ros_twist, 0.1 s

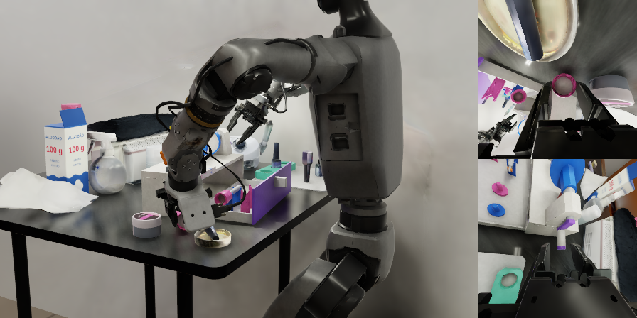R 332 -159 114, 31 66 -69, 86 13 50, 32. L 228 205 26, 30 -48 -83, 65 74 -19, 33. Camera -322 1008 340, 47 -86 -21, -88 -48 1

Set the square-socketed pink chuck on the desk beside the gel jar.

right_twist: {linear: {x: 0.000, y: 0.000, z: 0.000}, angular: {x: 0.00, y: 0.00, z: 0.00}}
right_gripper: {position: 0.033}
left_twist: {linear: {x: 0.000, y: 0.000, z: 0.000}, angular: {x: 0.00, y: 0.00, z: 0.00}}
left_gripper: {position: 0.000}
